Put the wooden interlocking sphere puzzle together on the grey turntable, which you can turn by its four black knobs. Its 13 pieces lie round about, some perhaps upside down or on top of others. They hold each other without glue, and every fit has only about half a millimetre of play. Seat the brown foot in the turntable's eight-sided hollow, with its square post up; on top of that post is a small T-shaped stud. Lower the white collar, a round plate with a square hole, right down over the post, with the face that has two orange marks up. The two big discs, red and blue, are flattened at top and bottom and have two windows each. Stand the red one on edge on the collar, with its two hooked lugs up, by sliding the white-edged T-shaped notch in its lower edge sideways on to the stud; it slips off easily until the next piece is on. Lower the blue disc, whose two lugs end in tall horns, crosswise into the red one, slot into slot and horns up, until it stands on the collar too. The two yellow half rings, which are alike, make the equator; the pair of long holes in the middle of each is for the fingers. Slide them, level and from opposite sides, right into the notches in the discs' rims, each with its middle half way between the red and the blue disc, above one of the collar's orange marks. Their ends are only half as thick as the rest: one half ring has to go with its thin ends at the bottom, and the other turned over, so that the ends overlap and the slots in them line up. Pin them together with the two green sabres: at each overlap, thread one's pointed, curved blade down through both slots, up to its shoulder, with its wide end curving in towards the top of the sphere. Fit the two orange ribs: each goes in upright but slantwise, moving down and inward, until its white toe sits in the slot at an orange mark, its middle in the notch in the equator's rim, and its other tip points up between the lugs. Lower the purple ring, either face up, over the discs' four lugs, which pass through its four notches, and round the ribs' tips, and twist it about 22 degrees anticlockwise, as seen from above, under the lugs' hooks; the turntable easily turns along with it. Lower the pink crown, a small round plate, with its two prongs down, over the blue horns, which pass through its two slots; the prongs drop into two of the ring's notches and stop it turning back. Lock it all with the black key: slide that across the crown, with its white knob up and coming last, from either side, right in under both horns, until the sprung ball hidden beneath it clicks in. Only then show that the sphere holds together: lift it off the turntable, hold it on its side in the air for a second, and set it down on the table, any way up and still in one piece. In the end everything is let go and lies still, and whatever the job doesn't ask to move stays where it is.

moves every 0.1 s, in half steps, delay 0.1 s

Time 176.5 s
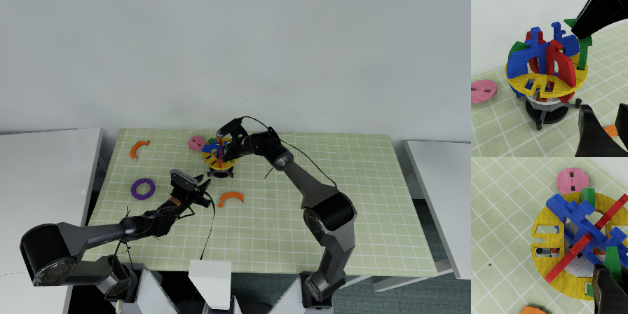C556 R500693387459580543572500569007 L483694358551534579583502445022

R497508500
R498506499
R497504497
hold
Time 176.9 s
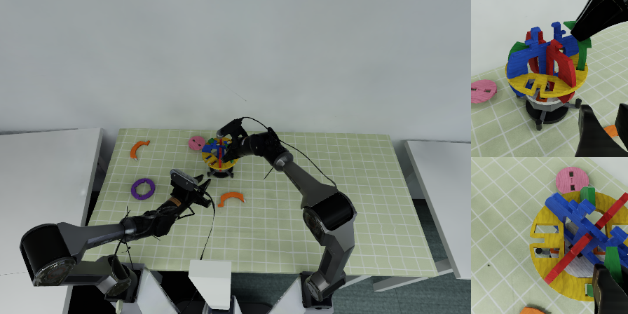C556 R500694387459580543573500569007 L483694358551534579583502445022

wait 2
R498504499
R500508500502500501493
R500512500
R500512500
R498510499503498503493
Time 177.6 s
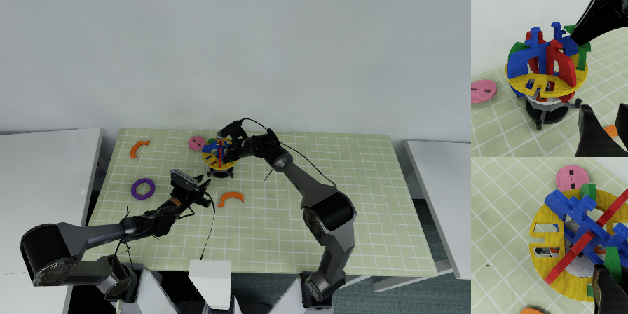C556 R500696387459580544573500568007 L483694358551534579583502445022

R498510499
R500510500503498503493
R502508501505500504493
R503508500505500504493
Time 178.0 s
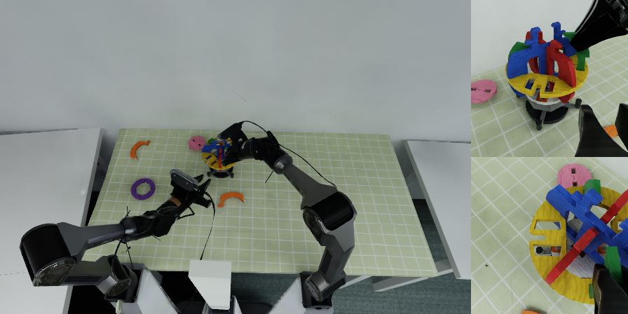C556 R499699386458579544572500569007 L483694358551534579583502445022

R503506500506500502493
R503502500507500504493
R503500500506500505493
R503500500508500506493
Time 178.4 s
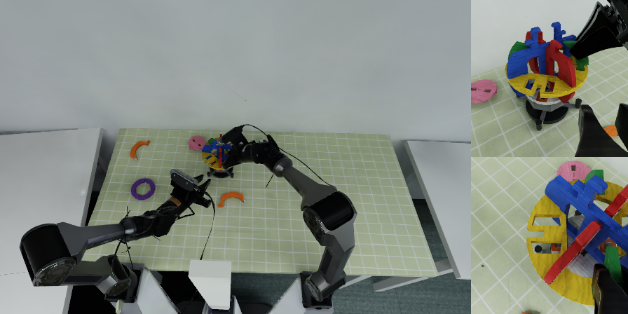C556 R500702386457578545573500569007 L483694358551534579583502445022

R503496500508500506493
R503496500511500506493
R503494500511500506493
R503494500509500508493
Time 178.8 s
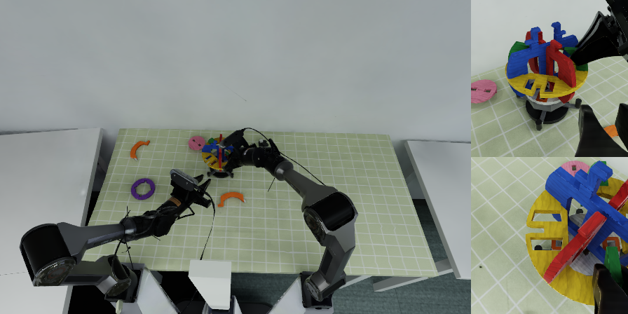C556 R500704386455575548573500569007 L483694358551534579583502445022

R503498500509500508493
R503498500506498505493
hold
hold
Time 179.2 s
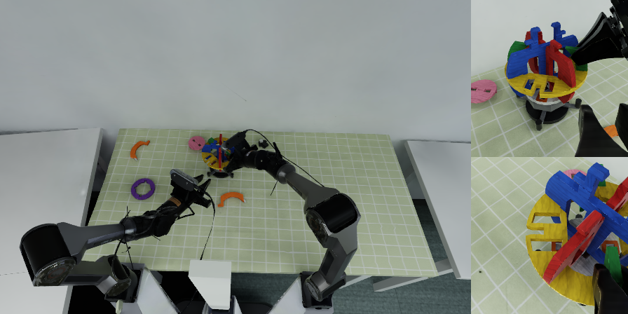C556 R500704386452572550572500569007 L483694358551534579583502445022

hold
hold
R503498500501500498514
R503498500501500498508
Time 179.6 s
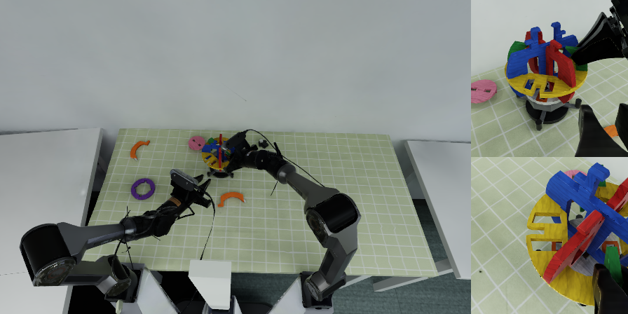C556 R500704386452572550572500569010 L483694358551534579583502445022

hold
R500494500
R500494500
R500494500
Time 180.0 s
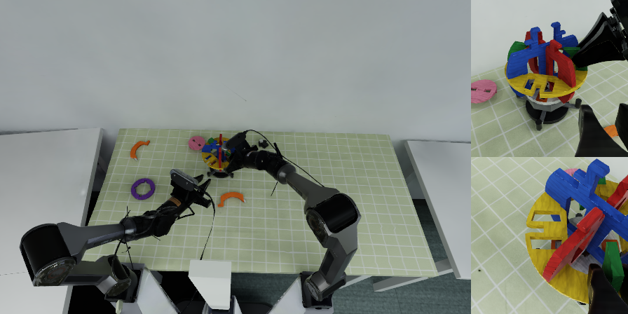C556 R500705386452572550572500569015 L483694358551534579583502445022

R499494502
R497494500
R497494500
R497494500
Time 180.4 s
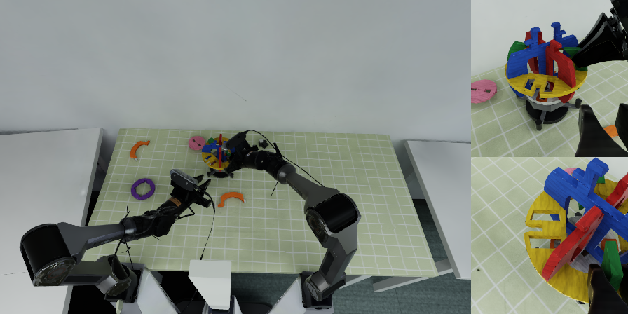C556 R501704386452572550572500569015 L483694358551534579583502445022

R497496500
hold
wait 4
R505494494
R510488488
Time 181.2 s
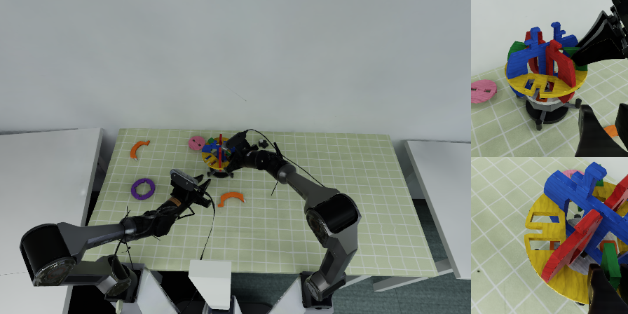C556 R500704386452571551572499569015 L483694358551534579583502445022

R518476476
R528472466
R532478462492504501500
R533484463489508504500
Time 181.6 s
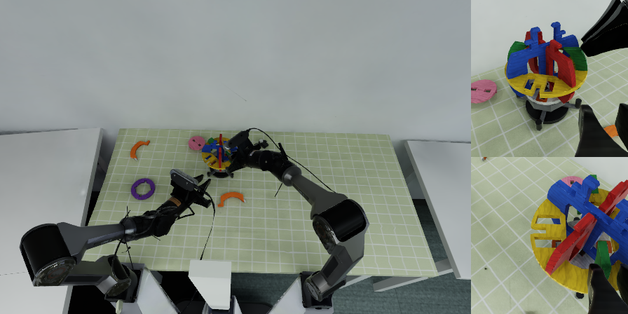C556 R503697382451570552572500569015 L483694358551534579583502445022

R528502466477518512500
R524518468469528519500
R520530470458538525500
R517536470452546530500
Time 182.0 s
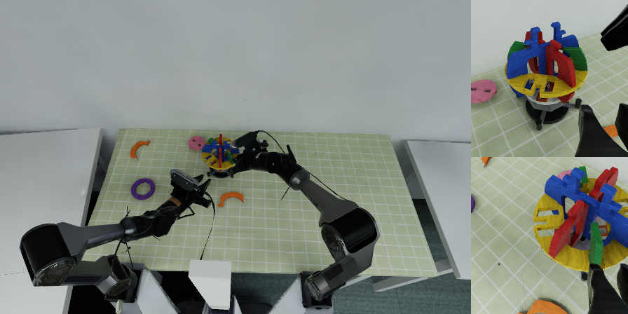C556 R507696378451572549580515558015 L483694358551534579583502445022

R514540470446552533500
R513542472444558537500
R510542472441562537500
R509544474438562537500
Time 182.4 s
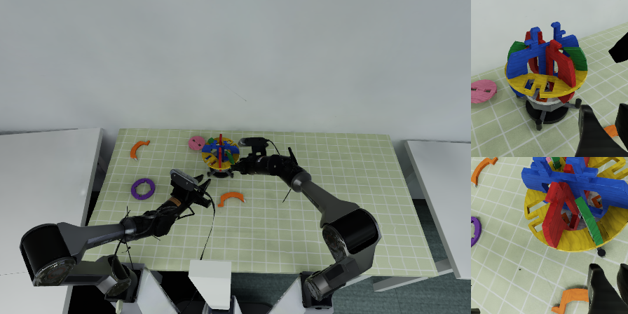C556 R508701374452576543588542523015 L483694358551534579583502445022

R508548475438564537500
R506554477438564534500
R505558478435564532500
R505560478433564530500
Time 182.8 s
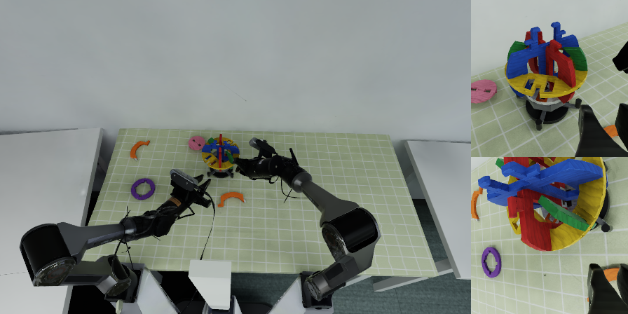C556 R509705372451579536577559477015 L483694358551534579583502445022

R505560478435566529500
R502560478436566527500
R504560477436566524500
R504562477434568523500
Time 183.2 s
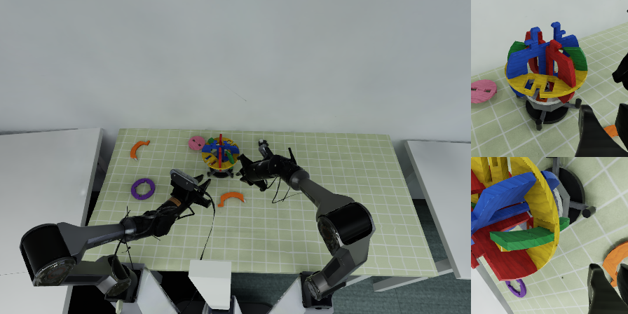C556 R510711370450582529551555434015 L483694358551534579583502445022

R503562474432568522500
R503562474431568521500
R503560474435566519500
R504556477439562514500
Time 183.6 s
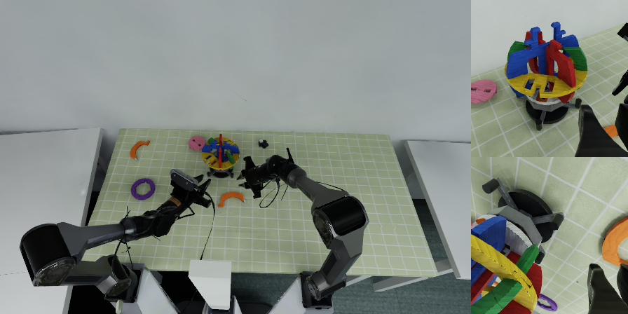C556 R511720368450584519511528405015 L483694358551534579583502445022

R502550478449554512500
R504546477453546510500
R503536481462534508500
R504534480469526506500
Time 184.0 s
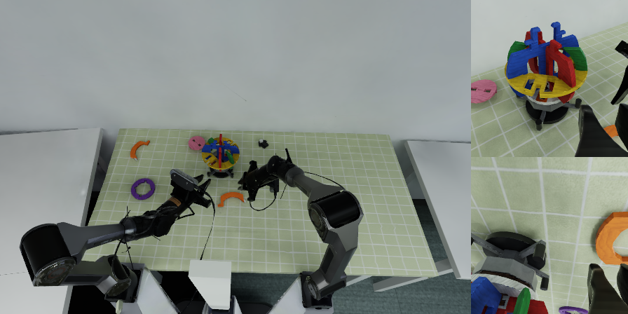C556 R511724366450585515488510401015 L483694358551534579583502445022

R501526483477516502500
R501522486486508501500
R501520486489504501500
R501518486490502500500
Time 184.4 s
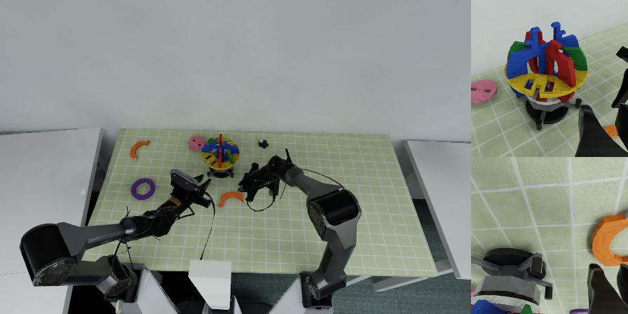C556 R511725366450585513482505402015 L483694358551534579583502445022

R501518486490502500500
R503518487490502500500
R502516488493500499500
R502512491494500501500
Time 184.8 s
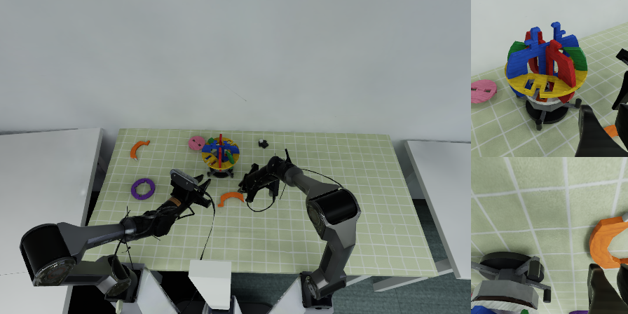C556 R511726365450586511482502402015 L483694358551534579583502445022

R501506496
hold
hold
hold
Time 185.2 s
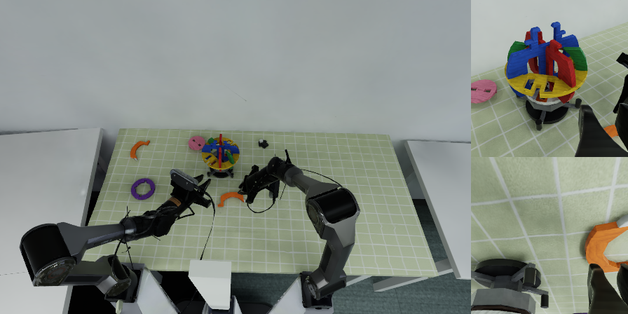C556 R511727364450586510481500402015 L483694358551534579583502445022

R490516500500500500516
R479534501500498500516
R476540504500498500508
R475538505
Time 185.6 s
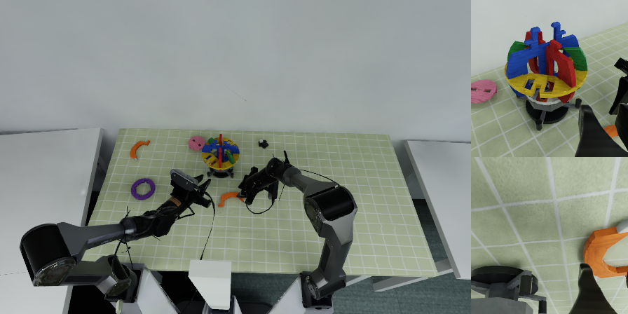C556 R510732363450586508481498402030 L483694358551534579583502445022

R478530508
R480524509
R485514508
R490504510
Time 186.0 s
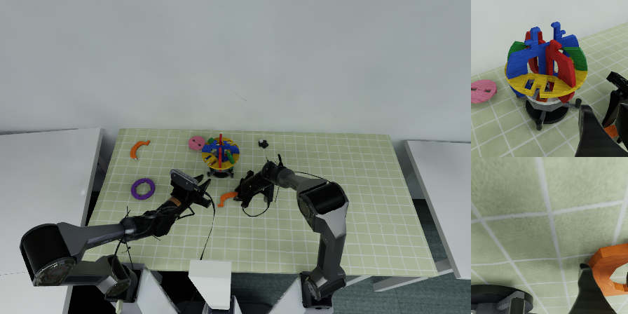C556 R507736364450586507481497402030 L483694358551534579583502445022

R492500509
R495500509
R495500509
R494498508
R495500506
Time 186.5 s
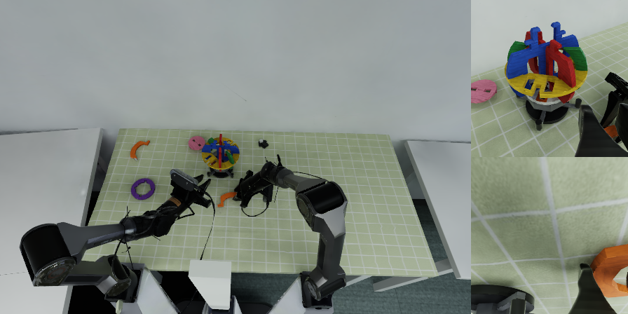C556 R507737364449586508481498402030 L483694358551534579583502445022

R497500503
hold
hold
hold
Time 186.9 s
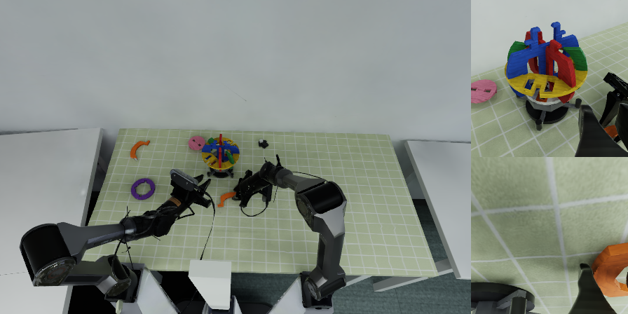C556 R506737364450586509482499402030 L483694358551534579583502445022

R502498501501500498469
R500500500500500500469
R500498500500500500481
R500498500500500500481
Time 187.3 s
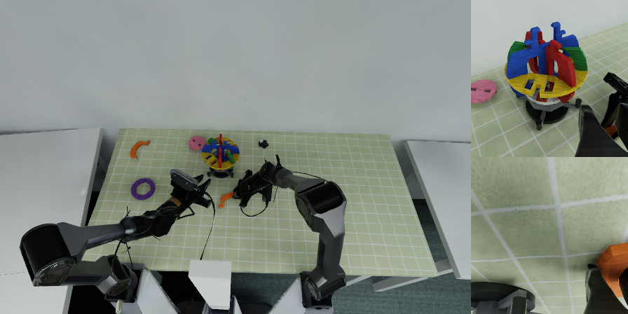C556 R506737365450586509482499402019 L483694358551534579583502445022

R500500500500500500481
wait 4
R500486500 L499494504490494490500
R502472501 L496488507483490480500
R498438509514498499490 L496478515471482463500
R495404512528492500490 L496464520463476451500
